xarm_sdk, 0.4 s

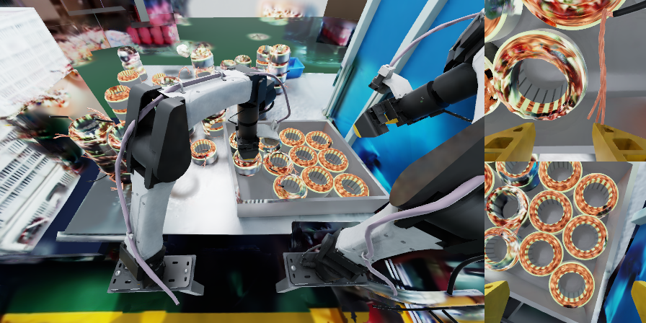R 276 -345 284, 42 21 -88, 42 -91 -1, 94. L 329 -29 135, 4 -2 -100, -100 -9 -4, 42. Camera -75 1 567, 64 -2 -77, -2 -100 1
right.set_servo_cartesian([275.6, -345.1, 284.2, -179.2, -28.2, 24.6])
right.set_gripper_position(848)
left.set_servo_cartesian([329.2, -29.3, 135.2, -177.8, -1.4, -84.8])
left.set_gripper_position(379)

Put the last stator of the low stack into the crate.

right.set_servo_cartesian([275.7, -345.0, 284.3, -179.2, -28.3, 24.7])
right.set_gripper_position(850)
left.set_servo_cartesian([358.8, 65.4, 127.8, -181.7, 0.2, -96.5])
left.set_gripper_position(386)
